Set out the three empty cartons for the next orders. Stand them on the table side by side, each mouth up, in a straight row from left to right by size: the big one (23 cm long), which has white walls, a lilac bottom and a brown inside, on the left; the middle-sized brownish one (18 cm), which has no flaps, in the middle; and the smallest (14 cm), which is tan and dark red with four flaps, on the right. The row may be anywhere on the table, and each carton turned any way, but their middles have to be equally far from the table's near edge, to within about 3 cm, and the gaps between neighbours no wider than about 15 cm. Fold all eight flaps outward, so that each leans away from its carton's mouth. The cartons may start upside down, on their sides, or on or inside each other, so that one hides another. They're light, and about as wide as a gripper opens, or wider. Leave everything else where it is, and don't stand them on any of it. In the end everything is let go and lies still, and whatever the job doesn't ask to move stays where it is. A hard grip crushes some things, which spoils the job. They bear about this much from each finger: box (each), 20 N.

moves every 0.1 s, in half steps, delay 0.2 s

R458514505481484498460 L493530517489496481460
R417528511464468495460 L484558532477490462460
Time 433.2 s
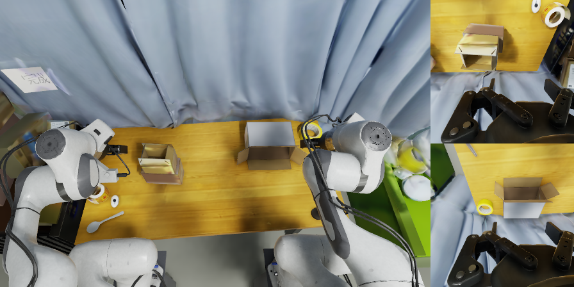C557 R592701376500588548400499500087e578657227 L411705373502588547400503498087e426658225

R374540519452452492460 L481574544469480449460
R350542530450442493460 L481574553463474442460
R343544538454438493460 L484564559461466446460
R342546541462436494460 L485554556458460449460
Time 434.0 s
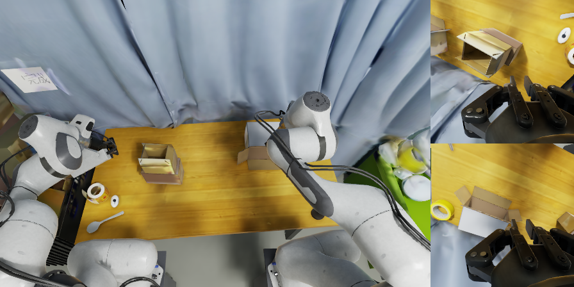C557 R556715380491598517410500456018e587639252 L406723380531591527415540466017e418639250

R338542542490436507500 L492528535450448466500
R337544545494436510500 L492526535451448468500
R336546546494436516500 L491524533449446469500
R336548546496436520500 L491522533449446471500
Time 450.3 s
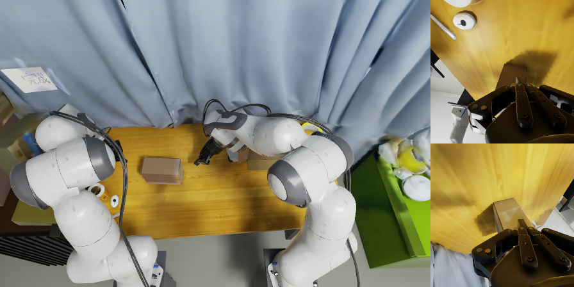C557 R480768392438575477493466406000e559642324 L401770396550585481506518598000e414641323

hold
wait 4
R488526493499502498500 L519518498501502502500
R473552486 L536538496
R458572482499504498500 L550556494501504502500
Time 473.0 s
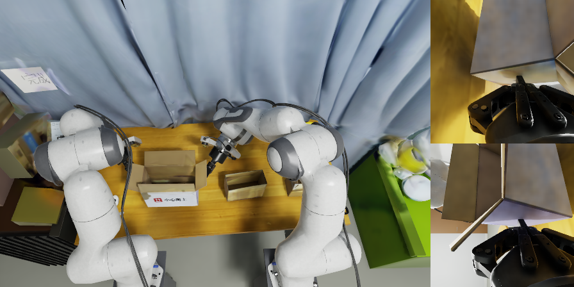C557 R484770368444538427503590544000e564657345 L425770370563537432504411455000e411656343

R470500534504506509500 L511500514504500494500
R471496532504504509500 L514496511502498495500
R473498526504504509500 L514498506501498493500
R473498522502504508500 L515498504501498493500
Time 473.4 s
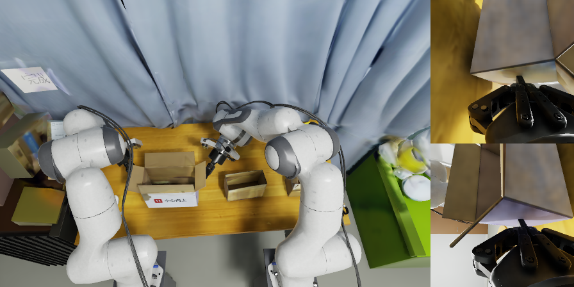C557 R484773369443537427502590543000e563660348 L425773371563537431504411455000e411659346

R475500517502504508500 L515498504499498494500
R474500515501504506500 L515498504499498494500
R474500515501504506500 L515498504499498494500
R474506519501504506500 L516504506499498494500
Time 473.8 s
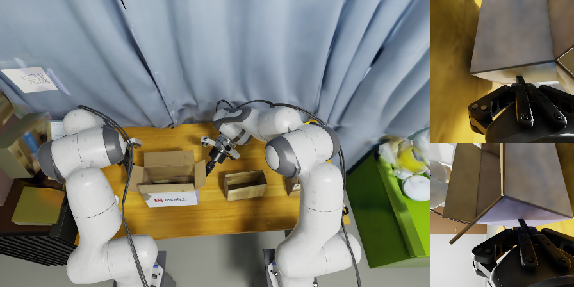C557 R484772371443537427502590544000e563660348 L425773372562537431504411455000e411659346

R475510521501504506500 L515508508499498494500
R475512521501504506500 L516510510499498494500
R475516521501504506500 L516514510499498494500
R476520523501504506500 L517518512499498494500
R476516523501504506500 L517516512499498494500
R476520520501504506500 L518518509501498493500
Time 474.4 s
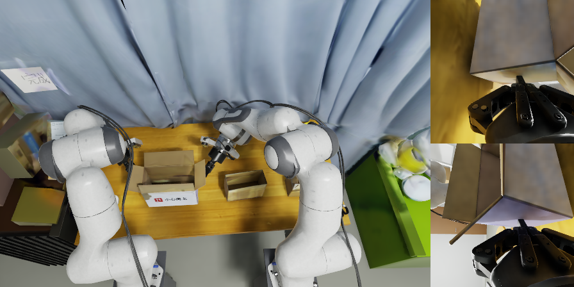C557 R483773371443537427502590544000e563661349 L424774372562537431504411455000e411660347

R477520518501504506500 L520520508501498493500
R477518516501504506500 L519516507501498493500
R478518515501504506500 L519518507499498494500
R477520516503504505500 L519520507499498494500
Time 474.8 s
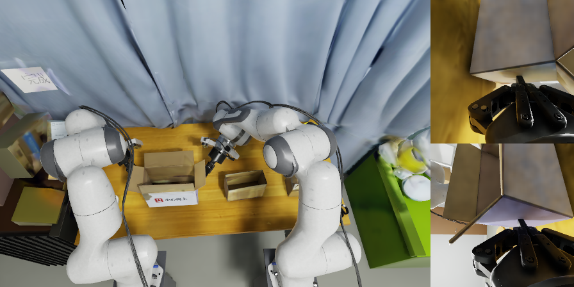C557 R483776372442537427502590544000e563663350 L424776372562537431503411455000e410662348

R477516516503504505500 L519516507501496493500
R477512516503504505500 L519512507501496493500
R477508516503504505500 L518510509502496495500
R477508516503504505500 L518508509502496495500
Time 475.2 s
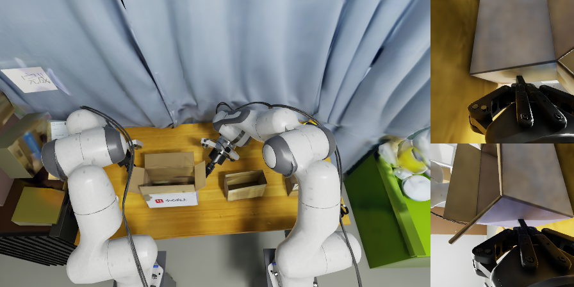C557 R483777372442536427502590544000e563664351 L424778372562537431503411455000e410663349

R477506516503504505500 L518508509502496495500
R477506516503504505500 L518508509502496495500
R477506516503504505500 L518508509502496495500
R477506516503504505500 L518508509502496495500
R477506516503504505500 L518508509500496496500
R486508511503504505500 L508510503500496496500
R495512504503504505500 L499512498500496496500
R504512500503504505500 L488514494500496496500
R513514496 L480516490502496495500
R527508500508504498500 L466516485505496497500
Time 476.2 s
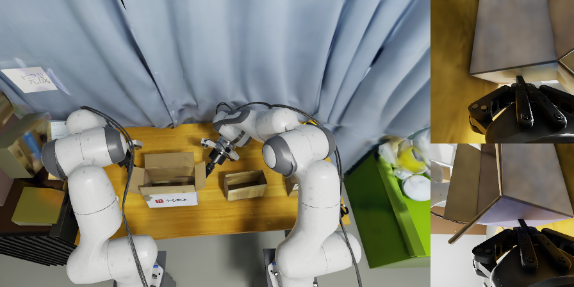C557 R483778372442537427501590544000e563664351 L424778372562536431503410455000e410663349

R539504508515504490500 L455516484507496501500
R546490518525504483500 L444510485520498515500
R553476523533500477500 L438502486530500525500
R555464527541500469500 L435490485539502535500
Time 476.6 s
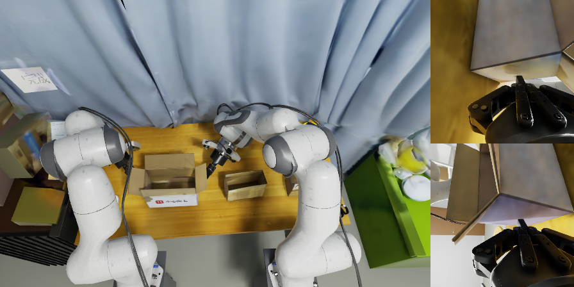C557 R486779373442541430504588548000e563661349 L420781372563539433505412453000e409661347

R556458529543500464500 L439476483543502539500
R559454530545500460500 L441470479547502542500
R561454530547502460500 L442468477548502544500
R563450530549502459500 L443462474549502545500
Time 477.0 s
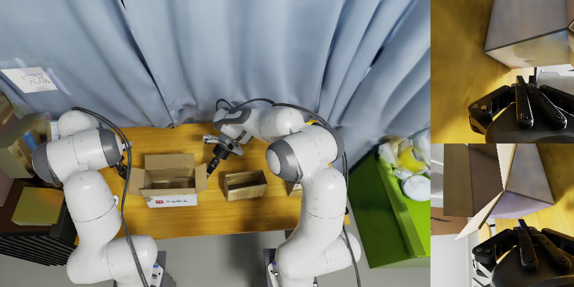C557 R491776378448559438513577562000e563653341 L412782373555559441518423439000e411654341

R563444530548504457500 L442456472550500549500
R558426523550504456500 L456424472549500547500
R551410518551504458500 L472392474548498544500
R555402509551496462500 L488364475543498539500
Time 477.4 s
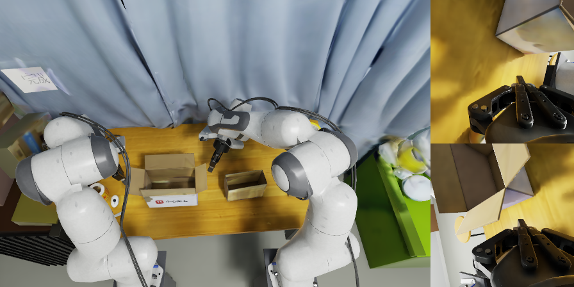C557 R497768385464582455527555579000e563643327 L402778374538582458532446422000e415641323

R564398505549488468500 L496350478542498536500
R589420506543472479500 L515362481537514527500
R612444511538458486500 L534380488532530520500
R635476522529442495500 L556420502520552510500
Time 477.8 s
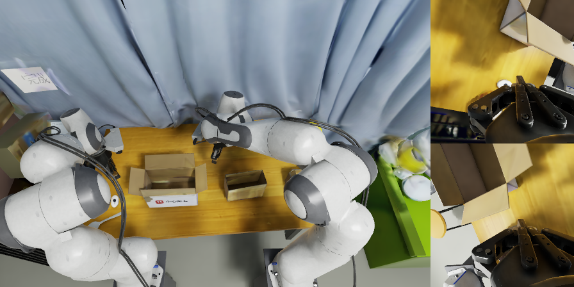C557 R502754388482596477530528591000e566635310 L399759374520595476539470413000e419632296

R646500532522430500500 L570452515510568502500
R652514540517422503500 L575478531500580496500
R653520546515418504500 L571490546497586493500
R651522538512416503500 L568492554493588490500
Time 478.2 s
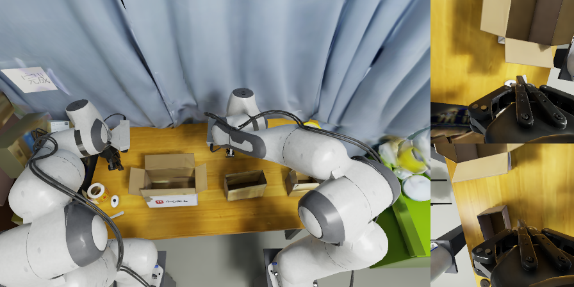C557 R522748392491599488497511599000e572632301 L410745377511598485511484402000e422631280

R648520531512416503500 L568492558490590489500
R651518509512414503500 L571492546489590486500
R654516492512414503500 L573490532488588484500
R661514465513414500500 L575490504489588481500
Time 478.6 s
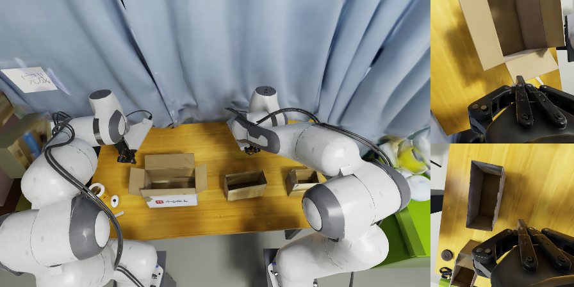C557 R541751398493599491461506592000e575632300 L420744382506598481471484406000e422631285

R665512445513414500500 L575488480488586479500
R664512426511416499500 L577486452487586477500
R663510415511416499500 L577484434488586475500
R661510411511416499500 L579480424488586475500
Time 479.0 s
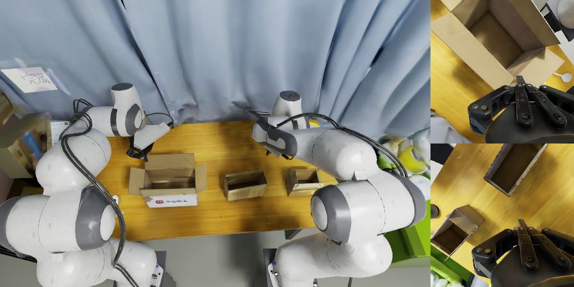C557 R564754396496600493426502568000e579631295 L432743383503597475431483429000e424631290

R661510409512416501500 L580480417489586472500
R659510419511416499500 L578480422488584470500
R659512428511414499500 L578480431488584470500
R607508451509438500500 L551486453491558478500
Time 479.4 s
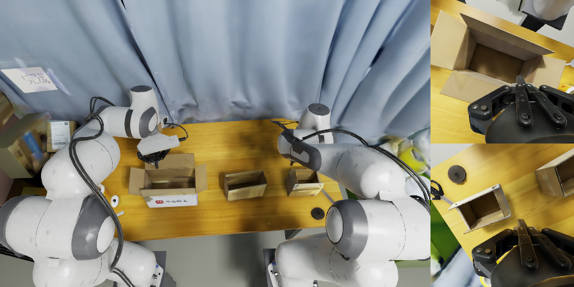C557 R589756384499600496405500532000e584631284 L445741374500595468406489468000e424631288

R559504471506462499500 L525490470493534486500
R523500487504480498500 L507494481495514489500
R506500495504488498500 L498496486496506491500
R507500497502492499500 L498496486495502494500
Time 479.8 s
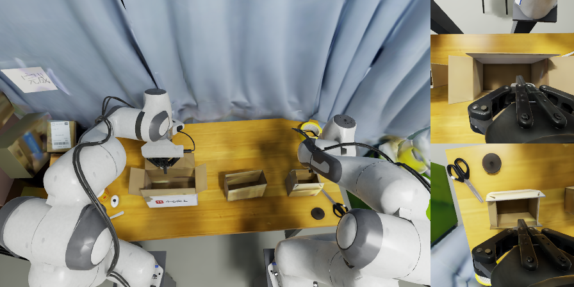C557 R605757377499600499400499503000e587632277 L453740368498594465400497497000e424631286

R506500495502494499500 L498496486495502494500
R507500497 L495496489497500495500
R507500497 L495496494
R507500497 L496498497
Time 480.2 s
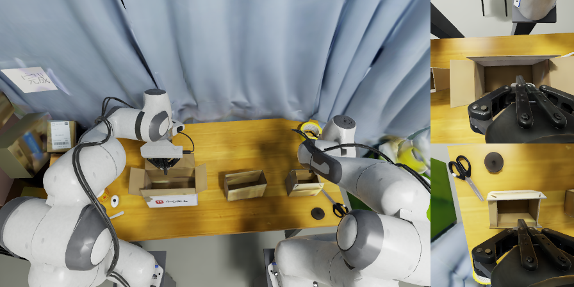C557 R605757377500600499400500500000e587632276 L453739367500593464400499499000e424631285

R505500497
R504500498
hold
hold
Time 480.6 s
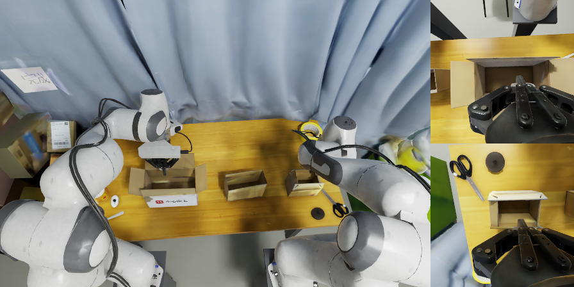C557 R605757377500600500400500499000e587632275 L453739366501593464400500498000e423631284

hold
R501530502 L503522492
R501560502 L507544481
R503566501 L507546481
R502578504 L510562480
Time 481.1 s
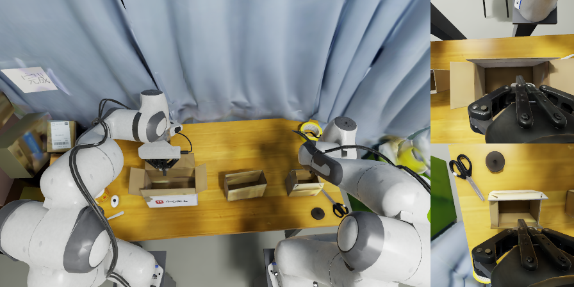C557 R605758377500600501400500500000e587632276 L453740365501593463400500498000e423631284

R503584510 L513570476
R501566535 L515576475
R498546556 L514576473
R497530581 L513556467
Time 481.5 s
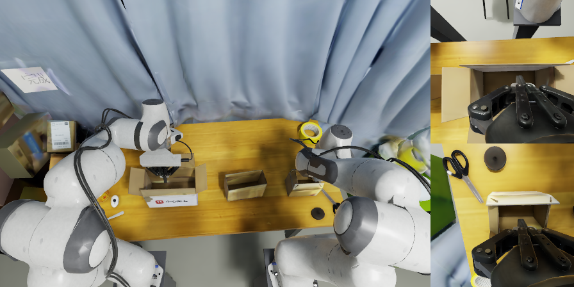C557 R606768377500600501400500499000e587631284 L453748361501593462400500498000e423631284

R499522598 L512536461
R501520599 L511522450
R502520592 L512512443
R502516550 L512510437507500501500
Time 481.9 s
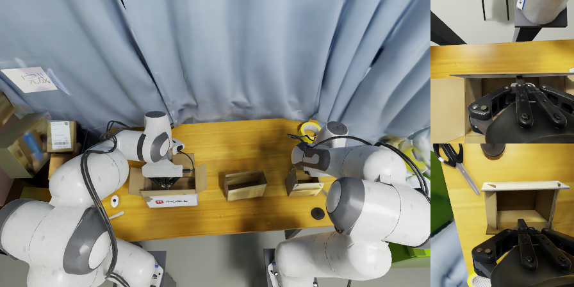C557 R605771387499600502400499499000e586631296 L454756353501592461400500498000e423631283

R499510512 L512510432507498501500
R494504465 L511512435509498500500
R493498435 L510512438510496502500
R493496435 L509510454510496502500
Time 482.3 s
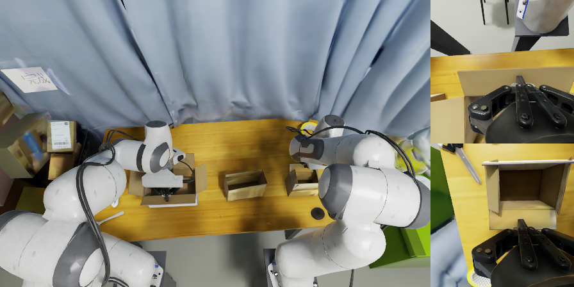C557 R606773391500600501400500499000e585632302 L454757345501592460400501500000e421631277

R493492421 L508504472510496502500
R491490413 L508498485510496502500
R491492427 L508496494508498503500
R489492421503506501500 L508468507508498503500
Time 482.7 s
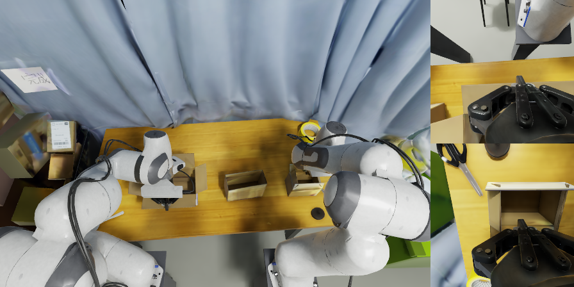C557 R607773380501600499400501497000e586631294 L455758336501592461400501499000e418633269

R489492417503506501500 L509442518506498504500
R489492432 L509440518504498505500
R489496432 L505426529504498505500
R491500431 L502418537504498505500
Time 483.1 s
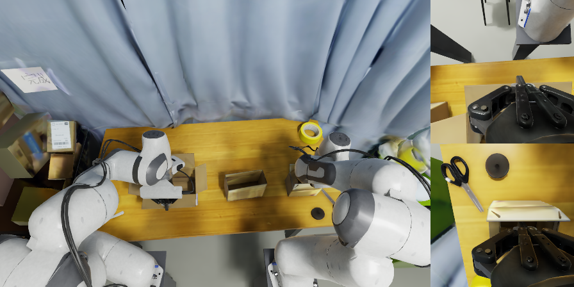C557 R607774370501600499400501497000e587631284 L455755337502593462400502499000e417634266

R494502441 L499430536505496506500
R494500450 L497430550508496507500
R494496461 L496432562508496507500
R497494470 L494440561509498509500
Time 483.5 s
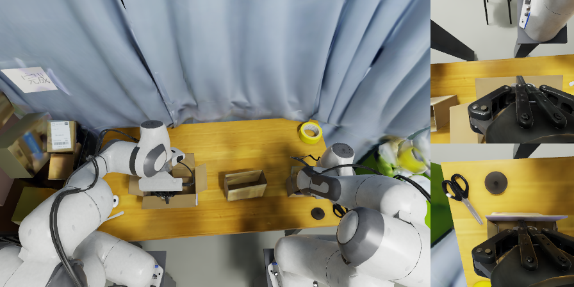C557 R606774361500600500400500498000e587632274 L457745341504593464400504499000e416634263

R497490499 L492440571510498511500
R498488528 L492444579511498510500
R499490538 L493452579510498511500
R494492561496504500500 L494452585510498511500
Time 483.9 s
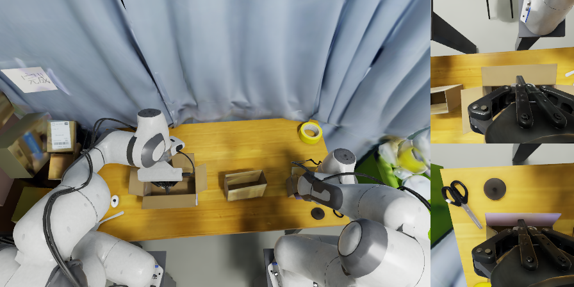C557 R606774357500600501400500498000e586633269 L458736348505595469400505499000e416634263

R490496576496506500500 L495452591510498511500
R488500577493506499500 L495456587510498511500
R470506572493506499500 L495454591510498511500
R452512565493506499500 L497454595511498510500
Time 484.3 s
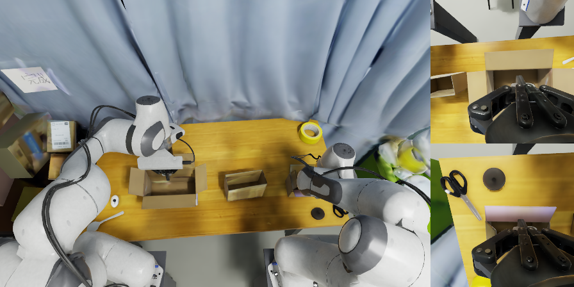C557 R605772364499600503400499497000e587632273 L458729358505597476400505499000e418633266

R445512556493506499500 L496458588510498511500
R433510541495506498500 L496456593511498510500
R427508528495506498500 L498454597511498510500
R430506520496506500500 L498458592511498508500
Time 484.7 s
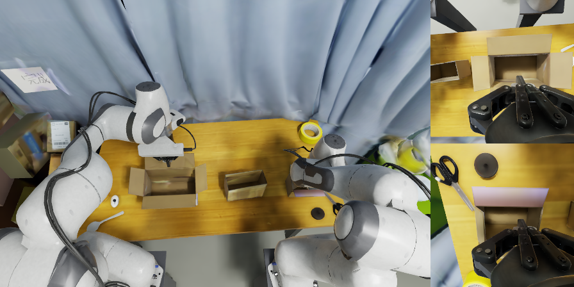C557 R599772371500600502400500497000e587631281 L459722369504598482400504499000e420632270

R423508515496506500500 L496472571507498510500
R417514511496506502500 L494488547504498509500
R428512508496506502500 L491498531502498508500
R440510504496506502500 L492502524500498509500
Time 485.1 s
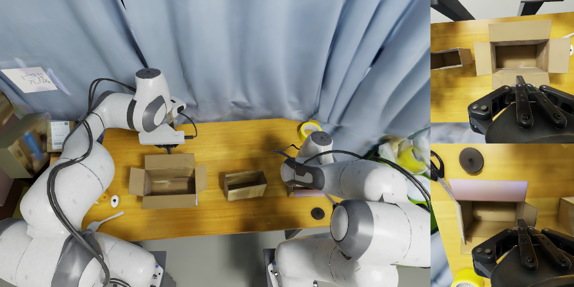C557 R589772374500600501400500497000e586631283 L460716378504599487400504499000e421631275

R491506504497508499500 L491500522502498508500
R535502503498508501500 L490500520502500508500
R542500504498508501500 L493500517501498506500
R564500505 L497500512
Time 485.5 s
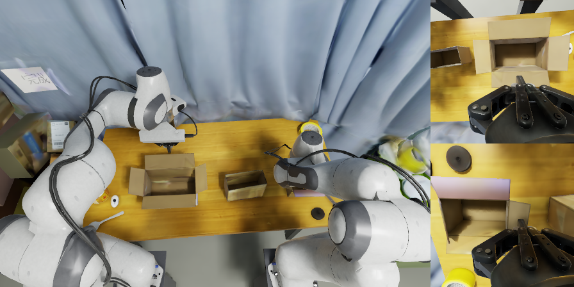C557 R583773374500600501400500497000e585631284 L460716380503599487400503499000e422631276

R579500507 L499500507
R569500509
R578504509
R582510509 L500500496
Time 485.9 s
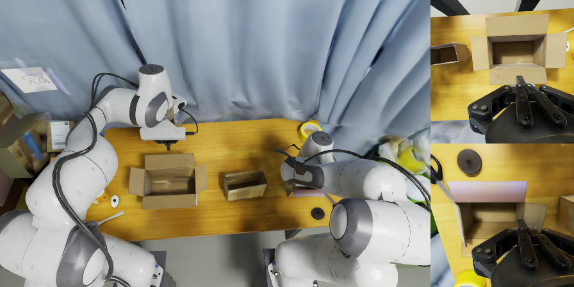C557 R592772373499600501400499500000e586631284 L459716382501599487400501498000e422631278

R571512510 L500498496
R580512510 L500498496
R587510511 L500498496
R575510513 L500500496
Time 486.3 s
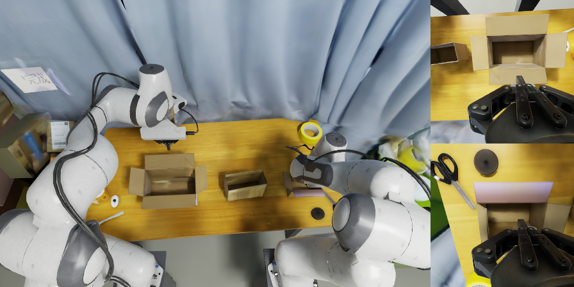C557 R602773373499600502400499500000e587631284 L459716382501599487400500498000e423631279

R584504513
R588498513
R572498512
R576504510
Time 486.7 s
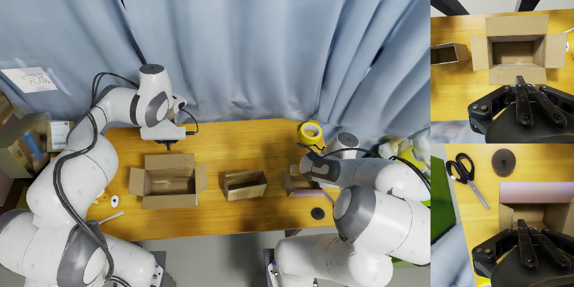C557 R613773373499600502400499500000e588631287 L459716382501599487400500498000e423631279

R578512509493500499500
R571512508493500499500
R562510510494500501500
R541484511
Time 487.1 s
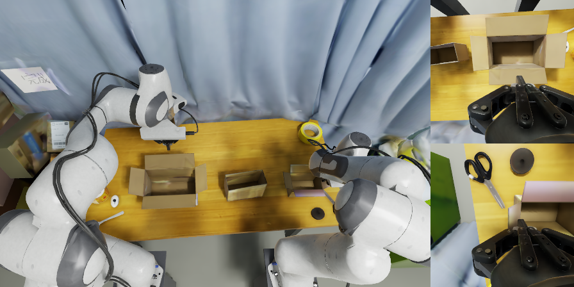C557 R624772373500600502400500499000e589631289 L459716382501599487400500498000e423631278

R523462511
R509452509
R503446505
R501448502
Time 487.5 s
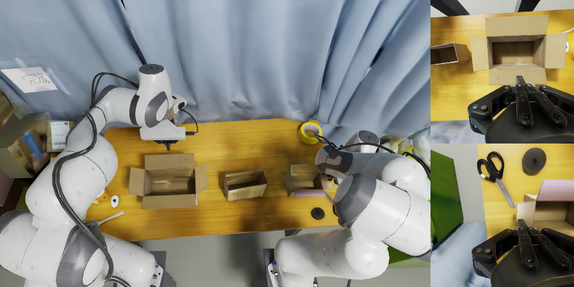C557 R630771374500600502400500499000e590631291 L459716382501599487400500498000e422631278

R497452499
R497458499496504500500
R497464499496504500500
R497468499493504499500
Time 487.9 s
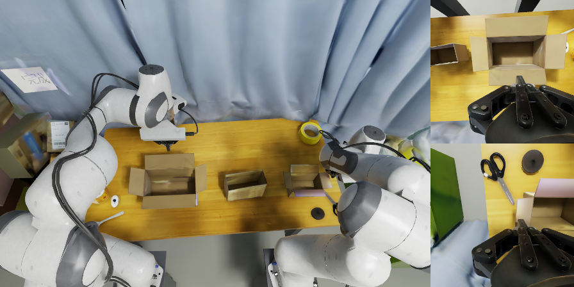C557 R631765375500600502400500498000e590631286 L459716381501599487400500498000e422631278

R497470499493504499500
R496470502493504499500e503502483
R498474501493506499500
R496478502494506501500
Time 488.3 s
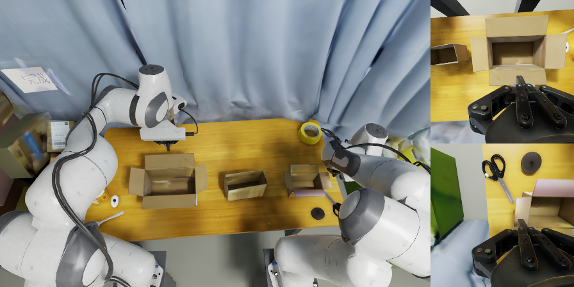C557 R631761375500600502400500497000e589631283 L459716381501599487400500498000e422631278

R495484503494506501500
R495488503494504501500
R495492503494504501500
R495492503494504501500
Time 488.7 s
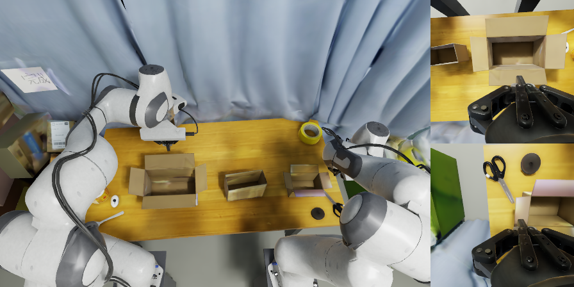C557 R631759375500600502400500498000e590632281 L459716381501599487400500498000e422631278

R496492502494504501500
R497492504
R499494503
hold
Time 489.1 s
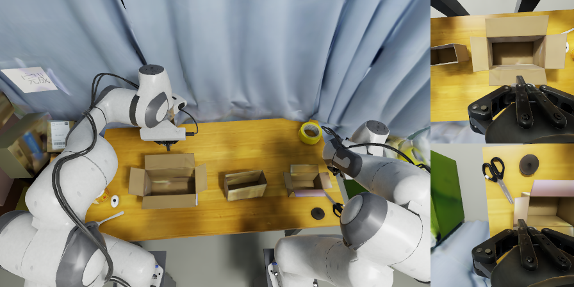C557 R631759375500600501400500499000e590632281 L459716381501599487400500498000e422631278

hold
hold
hold
hold
